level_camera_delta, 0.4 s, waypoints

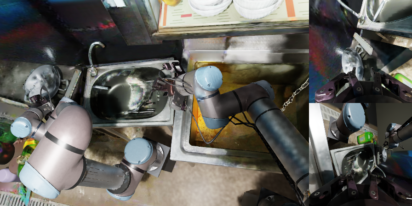R -164 817 359, -65 72 23, -69 -69 23, 50. L -799 916 396, -31 71 64, 28 71 -65, 55. Camera 1023, -21 91 35, 97 22 0

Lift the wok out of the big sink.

R485500510499500502501 L484508498501493497499
